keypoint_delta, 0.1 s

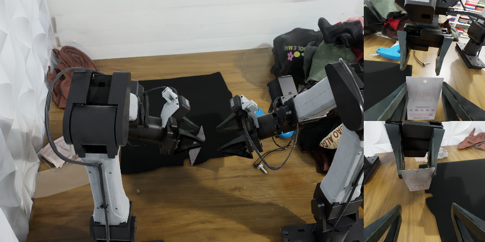R 98 770 713, -93 36 -4, -2 5 100, 72. L 34 747 702, 95 30 7, 12 -16 -98, 49. Camera 869, 0 70 71, 100 0 0

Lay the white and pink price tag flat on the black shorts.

R492505503503490490490484481 L504501499503487510508481490
